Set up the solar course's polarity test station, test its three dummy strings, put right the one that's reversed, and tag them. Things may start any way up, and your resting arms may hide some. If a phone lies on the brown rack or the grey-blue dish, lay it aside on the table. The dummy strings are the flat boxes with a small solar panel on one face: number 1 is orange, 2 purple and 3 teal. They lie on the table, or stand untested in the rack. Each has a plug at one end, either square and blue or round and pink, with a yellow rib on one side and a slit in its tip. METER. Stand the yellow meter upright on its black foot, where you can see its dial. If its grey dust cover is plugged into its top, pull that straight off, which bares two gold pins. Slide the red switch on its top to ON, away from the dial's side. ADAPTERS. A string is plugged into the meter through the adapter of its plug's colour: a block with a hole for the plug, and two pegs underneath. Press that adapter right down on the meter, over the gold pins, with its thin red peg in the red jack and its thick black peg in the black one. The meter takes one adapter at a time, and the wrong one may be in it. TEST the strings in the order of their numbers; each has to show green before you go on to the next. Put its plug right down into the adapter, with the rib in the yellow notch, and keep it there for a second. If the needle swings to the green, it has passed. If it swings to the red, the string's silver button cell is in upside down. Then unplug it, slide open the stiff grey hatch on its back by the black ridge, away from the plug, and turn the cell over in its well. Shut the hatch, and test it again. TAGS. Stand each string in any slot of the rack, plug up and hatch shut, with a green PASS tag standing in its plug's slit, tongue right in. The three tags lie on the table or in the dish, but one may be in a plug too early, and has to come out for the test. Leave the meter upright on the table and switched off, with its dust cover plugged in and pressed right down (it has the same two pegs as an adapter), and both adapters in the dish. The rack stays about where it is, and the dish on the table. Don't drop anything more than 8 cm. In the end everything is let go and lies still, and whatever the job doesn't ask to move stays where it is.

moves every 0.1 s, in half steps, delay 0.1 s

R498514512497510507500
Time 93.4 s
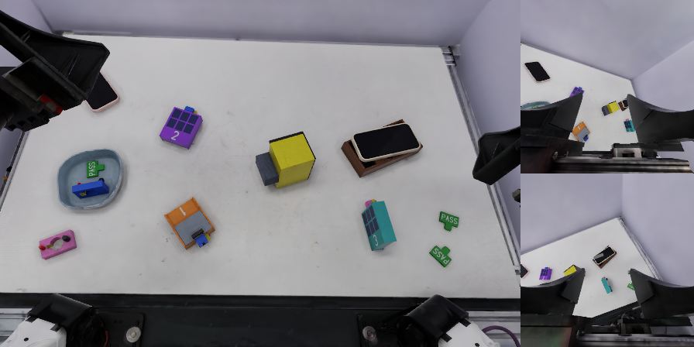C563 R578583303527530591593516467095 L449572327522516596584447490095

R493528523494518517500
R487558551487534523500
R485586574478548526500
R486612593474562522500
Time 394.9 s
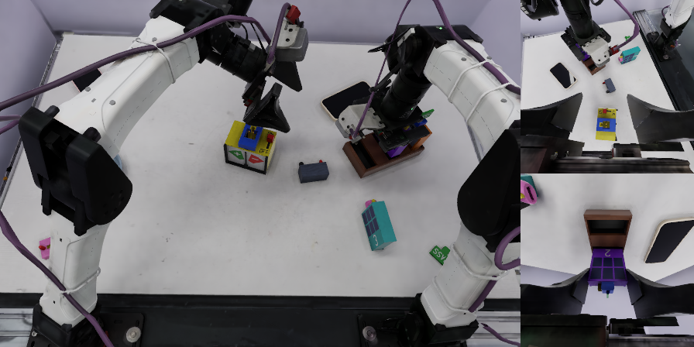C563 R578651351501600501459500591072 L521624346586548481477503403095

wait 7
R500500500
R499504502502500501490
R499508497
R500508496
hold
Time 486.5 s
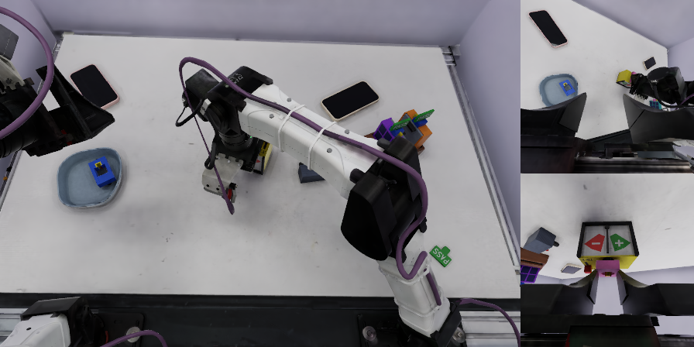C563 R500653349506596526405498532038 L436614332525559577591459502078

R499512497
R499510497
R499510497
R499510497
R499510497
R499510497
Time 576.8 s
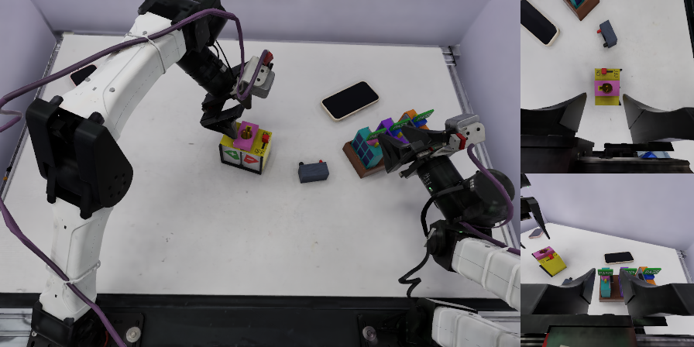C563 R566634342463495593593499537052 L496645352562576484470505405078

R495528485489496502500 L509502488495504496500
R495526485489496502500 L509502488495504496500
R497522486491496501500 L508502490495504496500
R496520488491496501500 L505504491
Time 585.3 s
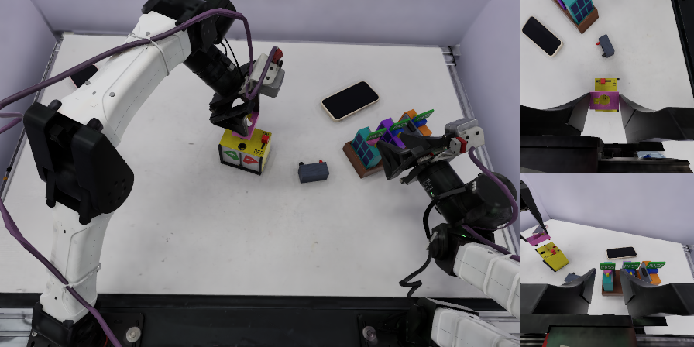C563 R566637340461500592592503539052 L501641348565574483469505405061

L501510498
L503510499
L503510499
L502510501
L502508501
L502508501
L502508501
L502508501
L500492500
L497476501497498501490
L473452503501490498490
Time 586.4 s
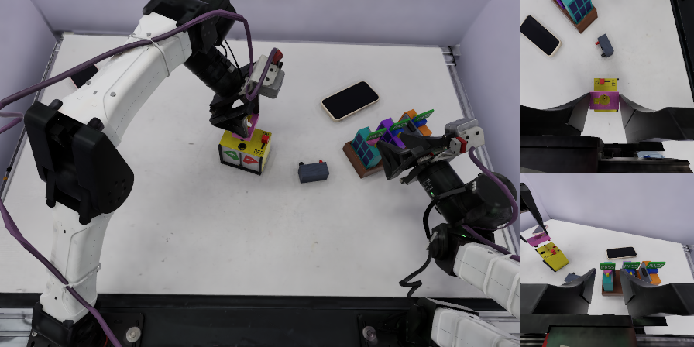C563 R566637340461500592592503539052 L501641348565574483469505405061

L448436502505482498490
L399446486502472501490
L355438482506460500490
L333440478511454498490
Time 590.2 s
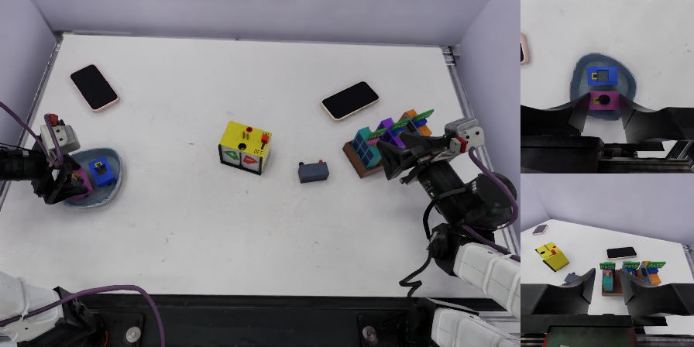C563 R566637340461500592592503539052 L410668330556574537551504414061

L498498506
L496498505
L499498504
hold
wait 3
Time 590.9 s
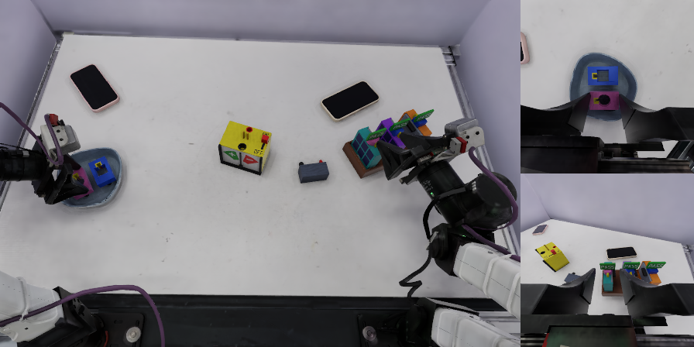C563 R566637340461500592592503539052 L410668331556574537551504414061

hold
hold
hold
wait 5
L500500500500502500530
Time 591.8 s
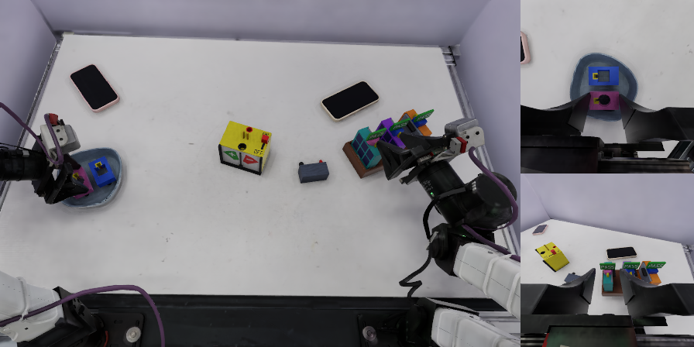C563 R566637340461500592592503539052 L410668331556574537551504414061

L500500500500502500530
L500500500498500499528
hold
hold
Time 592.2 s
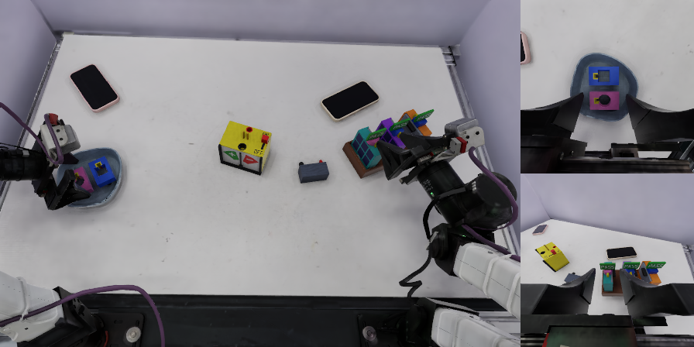C563 R566637340461500592592503539052 L410668331556574538551505414090

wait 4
L501498496499502497500
L504500491497502497500
L503484482495504496500
L498466476493504495500
L484444479497502497500
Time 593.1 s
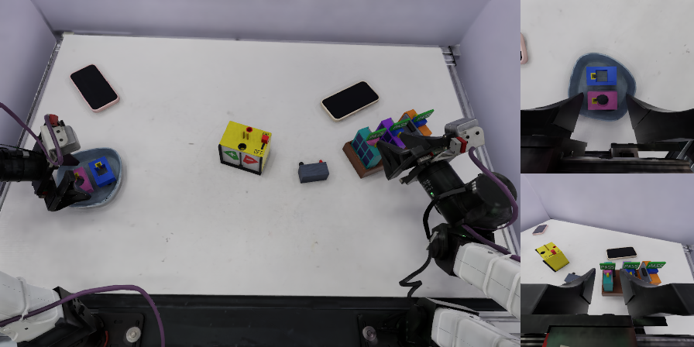C563 R566637340461500592592503539052 L410667329557574536551503414090

L473428486500498500500
L488420504494486500500
L508414518485476499500
L544408559488468504494
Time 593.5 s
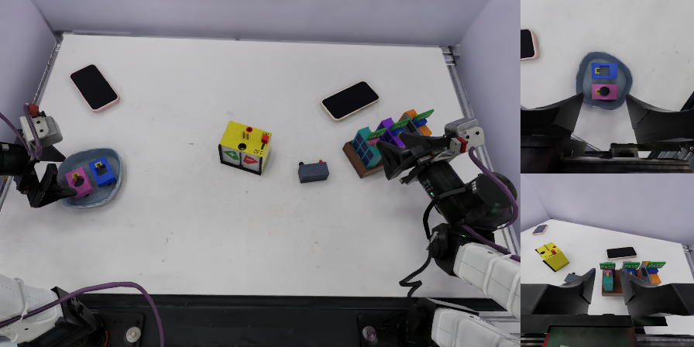C563 R566637340461500592592503539052 L406659329556574537554501416090

L571406591491462507494
L597414607491458512484
L603418613493454514488
L604428610490448515481
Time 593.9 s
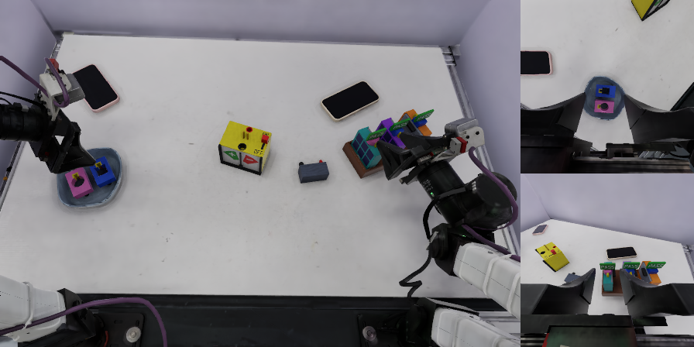C563 R566637340461500592592503539052 L421647340552577537561496421077

L606434604489446517489
L611446597489442517485
L615462592487440517492
L622474578487438518483
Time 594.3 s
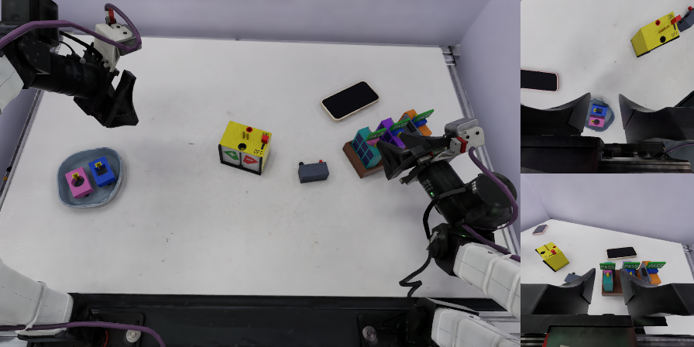C563 R566637340461500592592503539052 L443636353541582539572497431058

L626474569489436519488
L632478547490436520477
L636484530490434520485
L642496508496438516487
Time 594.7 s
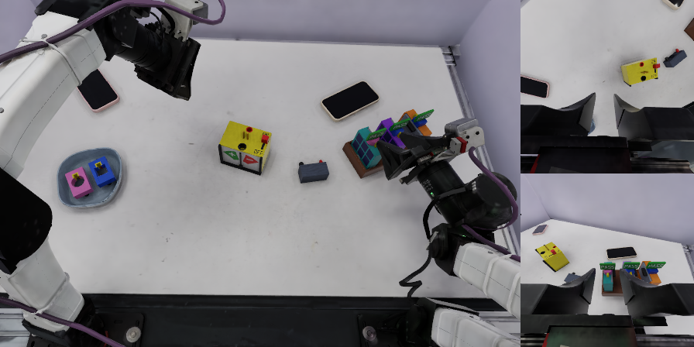C563 R566637340461500592592503539052 L468632362528587540584498446035

L649504496502442511500
L636524468504454508500
L626534453509462505500
L590548448509474504500
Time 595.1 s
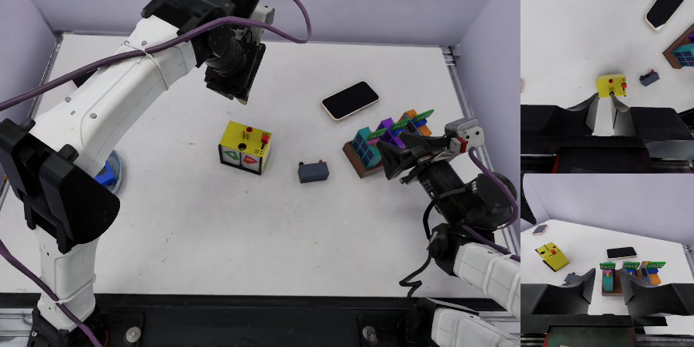C563 R566637340461500592592503539052 L496634358519590540592499460027

L564558454509482504500
L529558474509488505500
L507530498514490503500
L500492522520490499500
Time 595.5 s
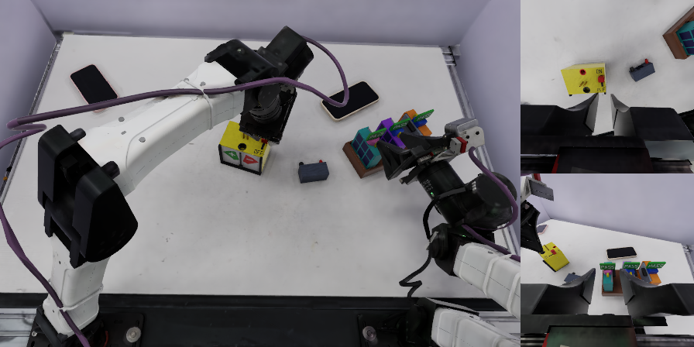C563 R566637340461500592592503539052 L506649344512594533593502462027

L500474528523490496500
L502462529523492496500
L500462528523492496500
L496462526520492497500
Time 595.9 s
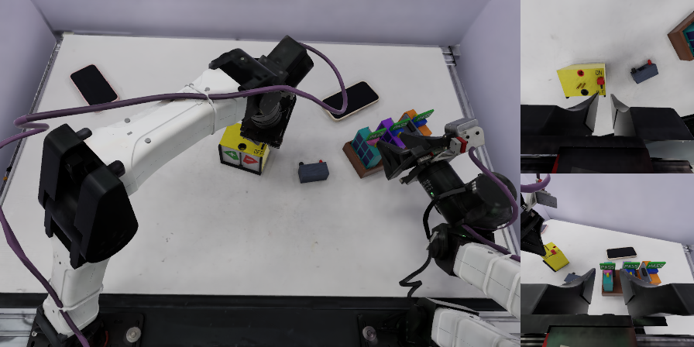C563 R566637340461500592592503539052 L506651344511594534593502464027

L496462526520492497500
L496466522518494496500
L496474516513496499500
L496490509506498500500
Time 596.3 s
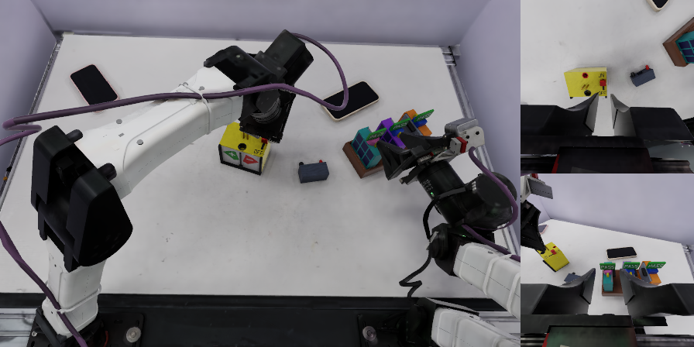C563 R566637340461500592592503539052 L506647347512591540594503466027

L500502506
L502510501
L503510499
L503510499
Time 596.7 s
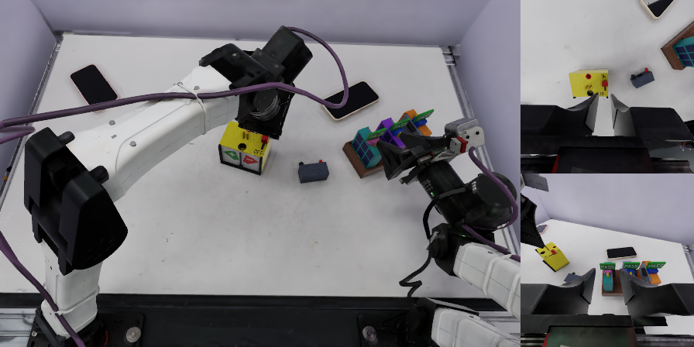C563 R566637340461500592592503539052 L506645348512589543594504467027

L502510501
L502508501
L503508499
L503508499
L503508499
L501508498
L500504496
L500502496
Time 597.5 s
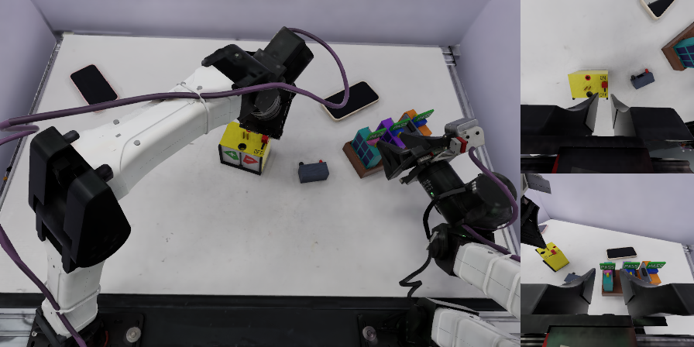C563 R566637340461500592592503539052 L506646348511590543594504467027

L500500496
hold
hold
hold
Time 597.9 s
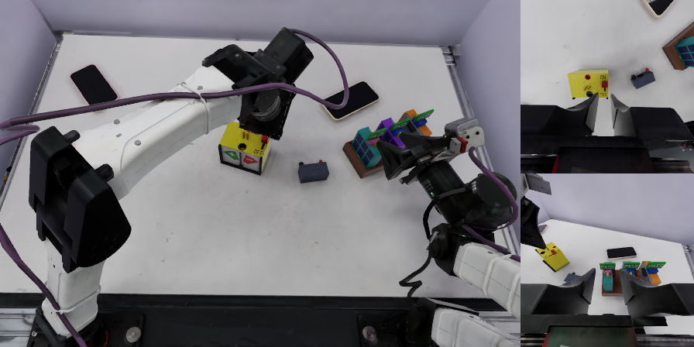C563 R566637340461500592592503539052 L506647348511590542594504467027

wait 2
L504510508503498497500
L509520516504498495500
L510534519
L509546516
L506552513500498500500
L504552512
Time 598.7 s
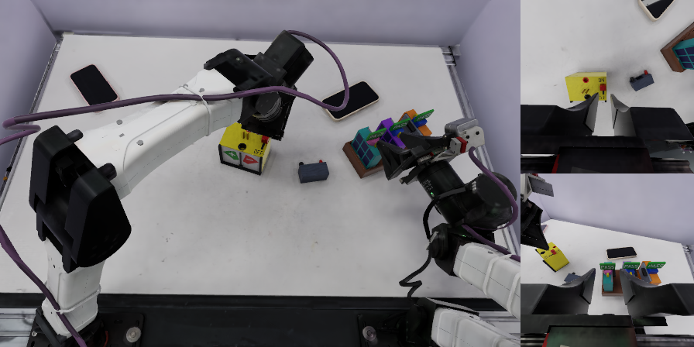C563 R566637340461500592592503539052 L507649349513589543594503467027

L502544511499498502500
L499538508
L497530507
L495524507
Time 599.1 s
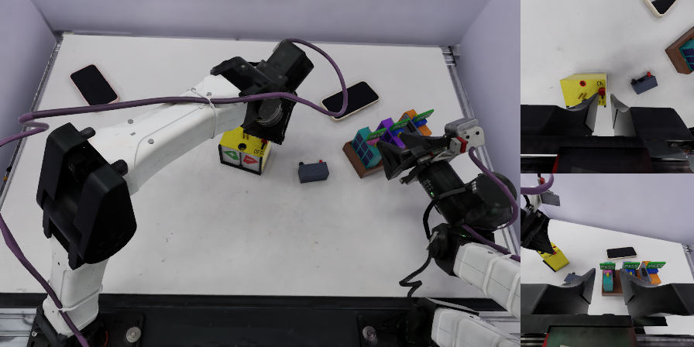C563 R566637340461500592592503539052 L508653349512590542594503466027

L496520505
L496520505
L496520505
L496520505
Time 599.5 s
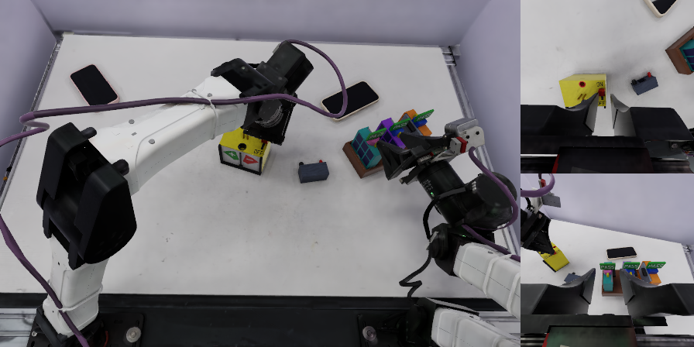C563 R566637340461500592592503539052 L508654350512590543594503466027

L496516505499498502473
L496510505499498502473
L498506506500498500484
L500504500500500500488
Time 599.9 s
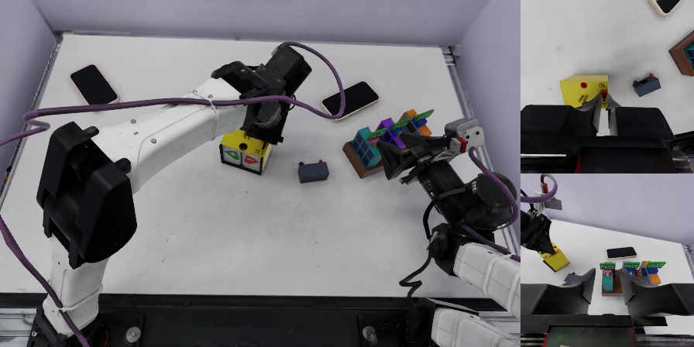C563 R566637340461500592592503539052 L508655350512590543594504467013

L500504500499500502488
L500506500499500502488
L501504503
L503504503500500500490
L501506498
L499508491
L494510481
L490512471
L487512461
L481514452494500504490
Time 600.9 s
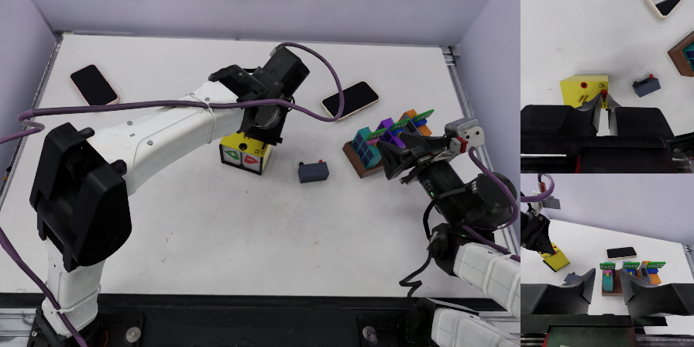C563 R566637340461500592592503539052 L507655350513588545595503467013

L478516456492500505490
L481516461491500507490
L483514466489500507490
L482514468489500507490
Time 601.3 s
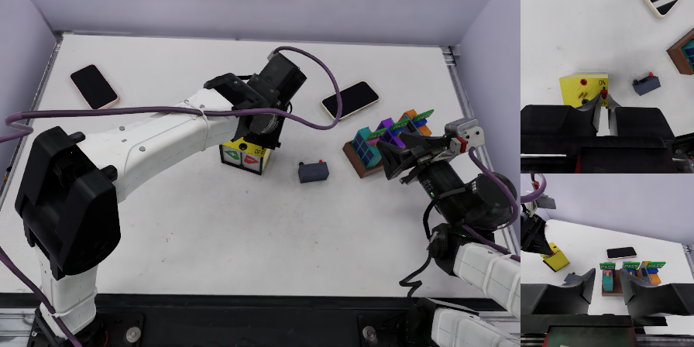C563 R566637340461500592592503539052 L507655349514587547595502468013

L485514467488500508490
L482516468488500508490
L484514468488500508490
L485514471489500507490
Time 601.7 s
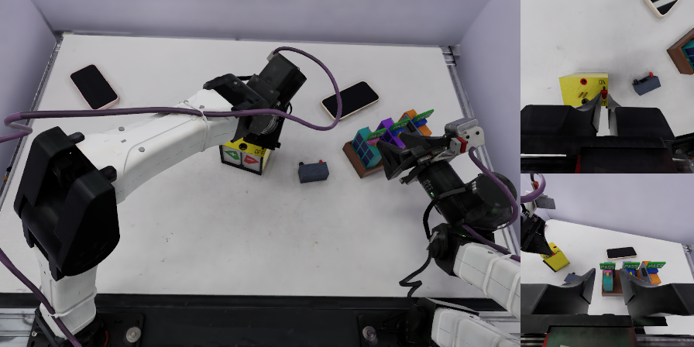C563 R566637340461500592592503539052 L507655348514587547595502468013

L488514476489500507490
L487512478491500507490
L489512485492500505490
L490512488493500506490
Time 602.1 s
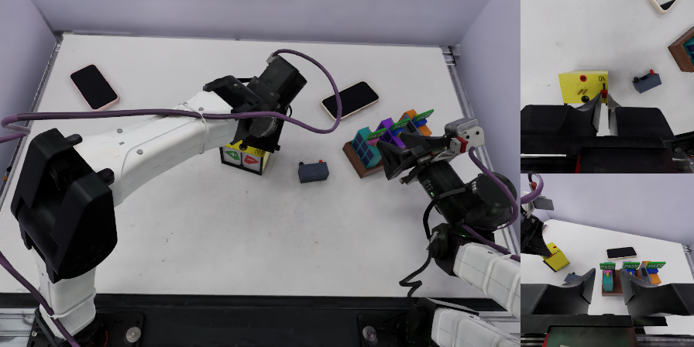C563 R566637340461500592592503539052 L506655347513588546595503468014

L489512489494500504490
L489512489494500504490
L491512490494500504490
L490512492494500504490
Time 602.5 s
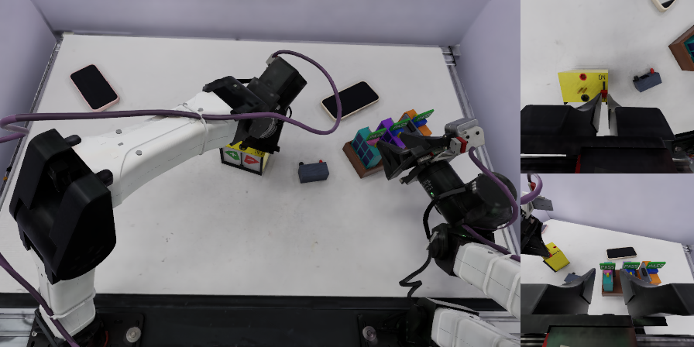C563 R566637340461500592592503539052 L506655346513588546595503468014

L492512493494502504490
L492512493494502504490
L492512493494502504490
L492512493494502504490
L492512493494502504490
L492512493494502504490
L495512492494502504490
L495512492494502504490
L495512492494502504490
R505520491485504501500 L496506494494502504490
R509540482469506503500 L499502497494502504490
R518536470458512504500 L499502497494502504514
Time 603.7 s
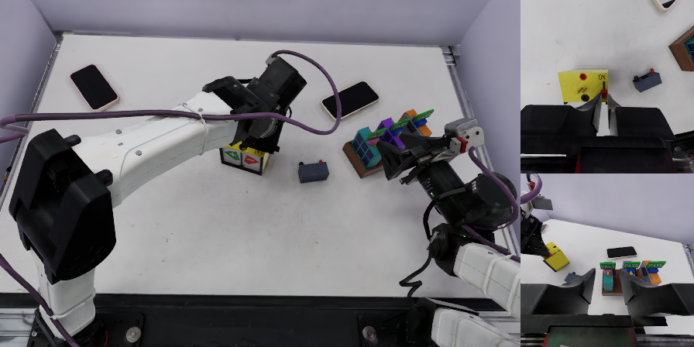C563 R565637339461501592592504539052 L506655346513588546595503469014

R524530464452516503500 L499502497494502504514
R535512458448522502500 L497504497493502506513
R500500500500500500500 L500500500500500500500
R500500500500500500500 L500500500
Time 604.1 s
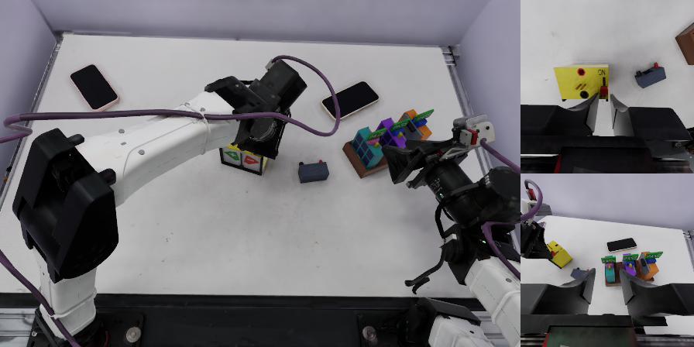C563 R567633335466511593594509534052 L505657343511590541595503468026

R494516504
R498512495
R496496492 L499500504
R496506494
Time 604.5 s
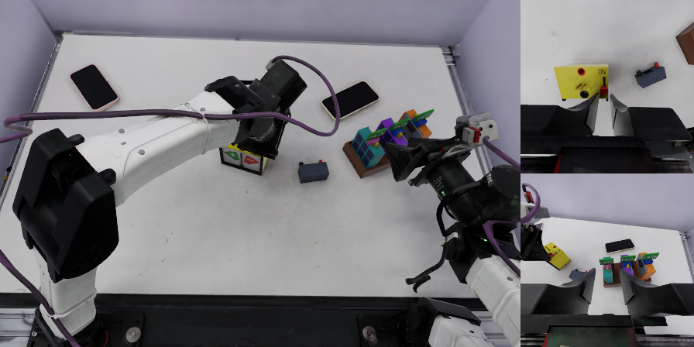C563 R568634336466510594594509533052 L505657343511590541595503468026

R497510497 L499500502
R497512497 L500500500500500500500
R497512497
R497512497
R497512497
R499512497
R499510497
R499506497
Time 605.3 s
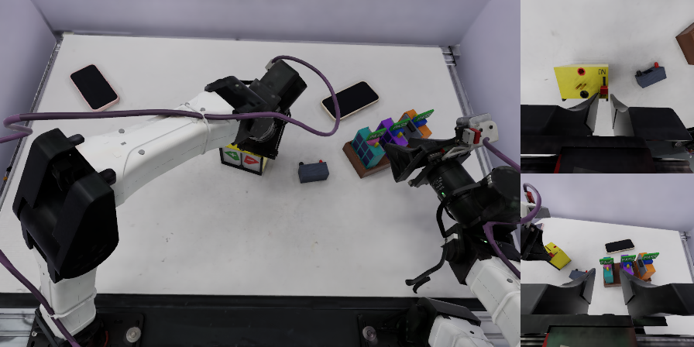C563 R568634336466510594594509533052 L505657343511590541595503468026

R498504499
R498504499
hold
hold
hold
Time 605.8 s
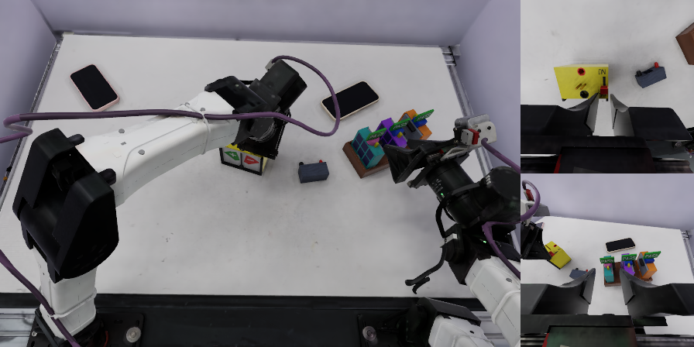C563 R568635336466511593594509533052 L505657343511590541595503468026

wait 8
R504516491487504501500 L493492495497500501500
R506530479471508502500 L489484489496500505500
R512520462461514502500 L485466484496498505500
R521496455458518499500 L481446478495498507500
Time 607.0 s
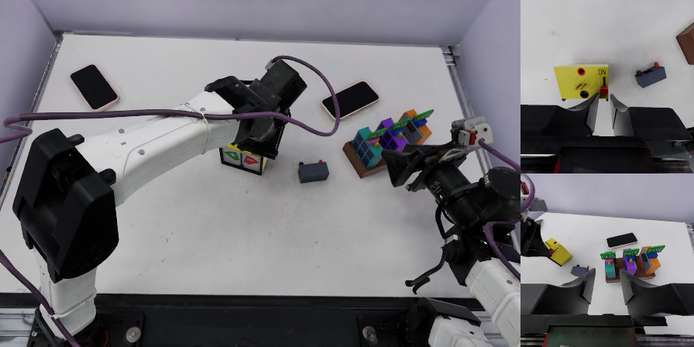C563 R567638334466518592594513532052 L504657343510591540595504468026

R531460445457524495500 L479426482500490506500
R539446436453528489500 L487402495512484502500
R545448419444532483500 L530382524540464496521
R548452405439534481500 L563376538563446496521
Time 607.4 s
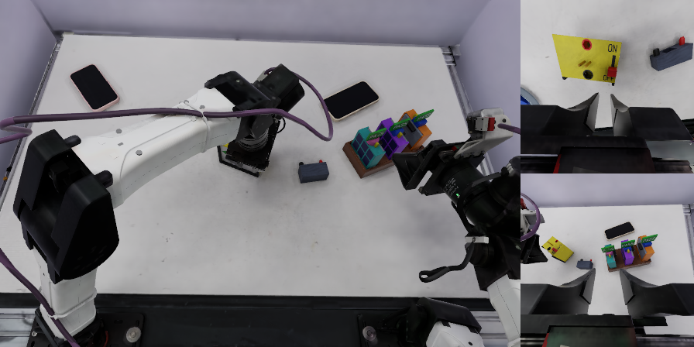C563 R570629327474532591596517522052 L497656333498596528595511472029

R554458396434536475500 L618402540587434490537
R556460391433536473500 L657440537602428485523
R554470403438530471500 L668494525604436479524
R549482416444524473500 L665518517602444474509
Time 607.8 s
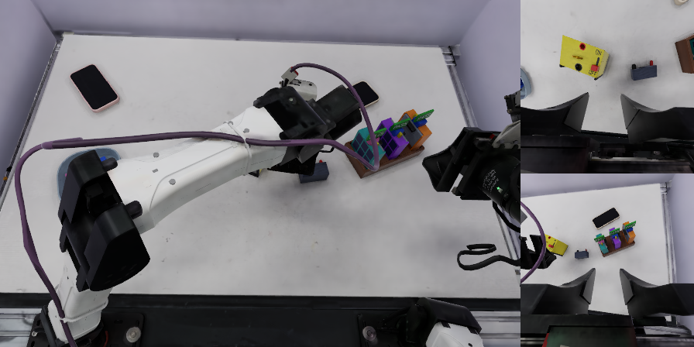C563 R576617317491553584599512503052 L513650331485584552598519497070

R538496439457518478500 L632520524588462471506
R526494459471510481500 L614504536577474465500
R519490473487506484500 L574486547557484468500
R515486484494504487500 L553472558544488467500
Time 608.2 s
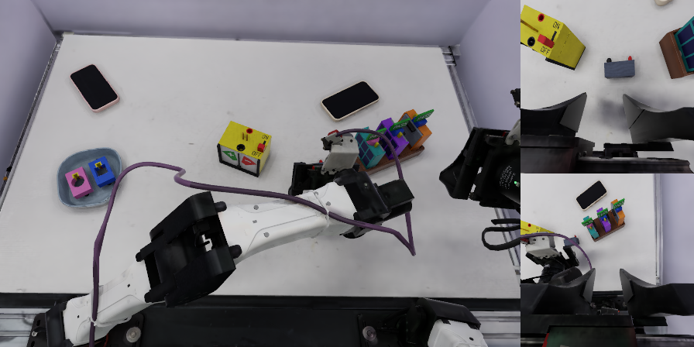C563 R579616310502569572600504494052 L529667326475567571597521513077

R514484490500502489500 L545454555535492468500
R511482493502502490500 L541446550532494471500
R510480495504500491500 L539442544529494474500
R510478497504500491500 L537440544528494476500
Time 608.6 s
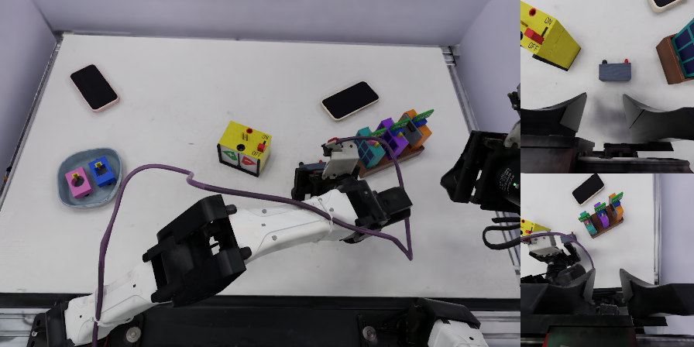C563 R580617308503572570600503492052 L531670328476563574597517517077

R509482499503500493500 L535442543526496476500
R506488500 L536442541526496478500
R503496499 L535446539523496479500
L529450532520496482500
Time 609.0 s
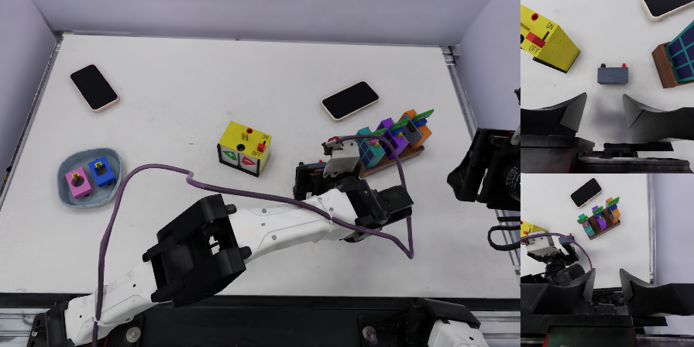C563 R581614308506570571600499492052 L532668330477560576597514519077

L522464521514498486500
L511486511507500492500
L504498501
hold
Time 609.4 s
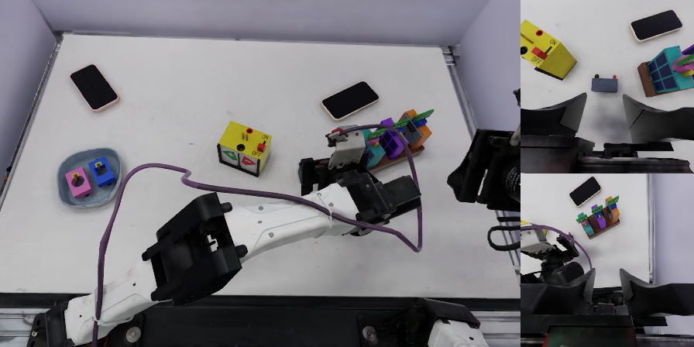C563 R581614308506571571600499492052 L536662334480556581598504521077

L495502496
L494500493
L496496494
L497494497
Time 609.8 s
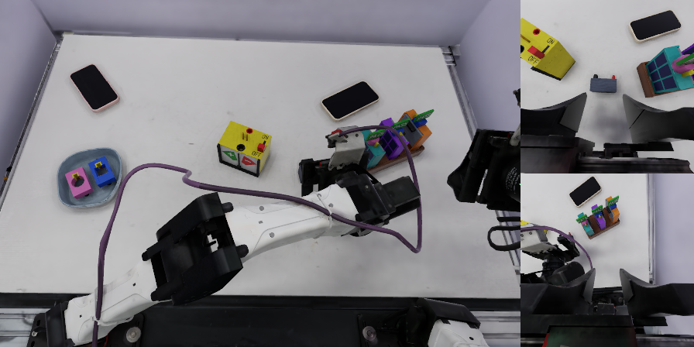C563 R581614308506571571600499492052 L536663334480555581598504521077

L497494497
L499492497
L500492496
L501492498
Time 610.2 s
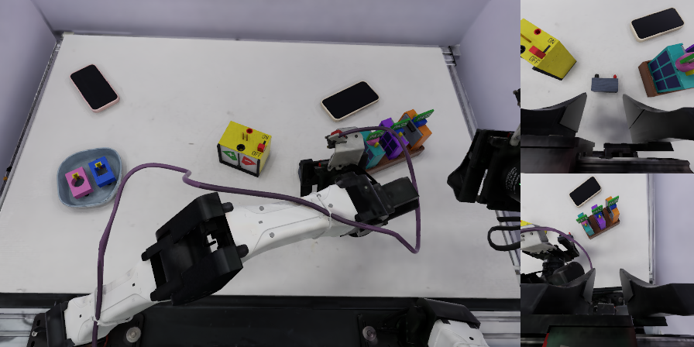C563 R581614308506571571600499492052 L535663334480555581598505520077

L501496498
hold
L501504498
L501506498
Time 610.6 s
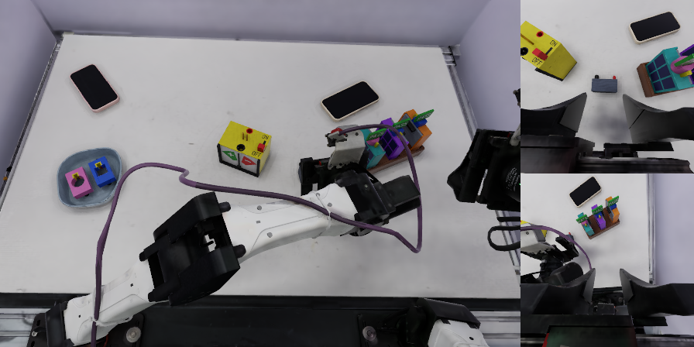C563 R581614308506571571600499492052 L536662334481555581598504520077

L501506498
L501504498
L501504498
L501504498
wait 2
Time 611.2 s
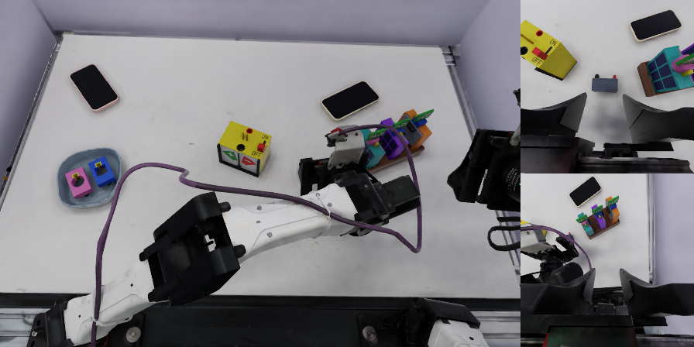C563 R581614308506571571600499492052 L536662334481556581598505520077

L509502505503504497500
L514502514508506495500
L511510517508508495500
L507510520508506495500
L506504524507504492500
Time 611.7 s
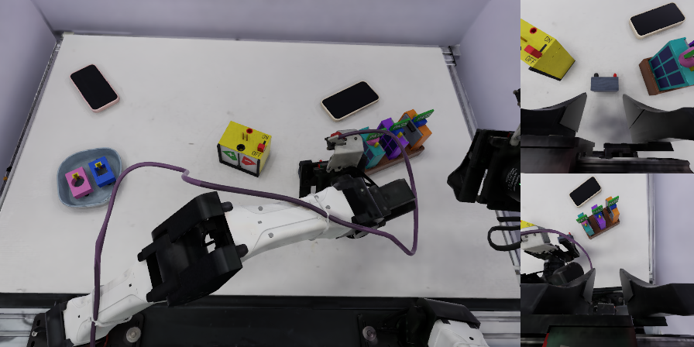C563 R581614308506571571600499492052 L535666334482556581598507517077

L507502526507500492500
L507508528505500491500
L507514528505500493500
L503524527504500495500
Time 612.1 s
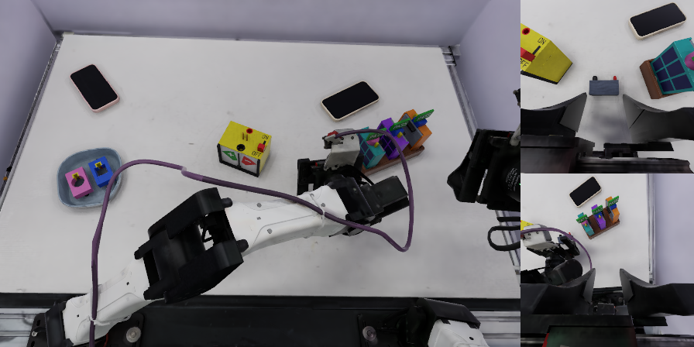C563 R581614308506571571600499492052 L535668336483555582598505517077

L502528524
L499530519
L498534516500500500500
L500530511
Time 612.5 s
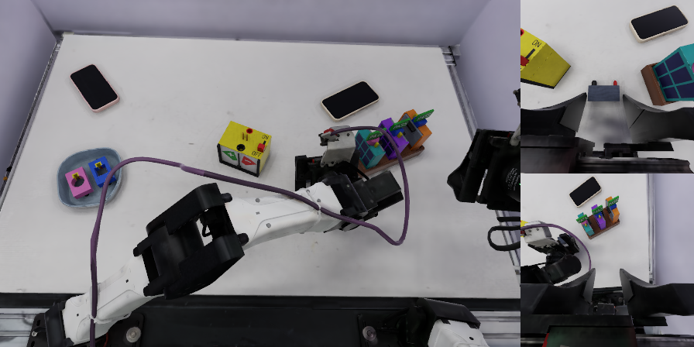C563 R581614308506570571600499492052 L534670339483554583598504517077

L503522510
L504522506
L504522506
L504522506
L504522506
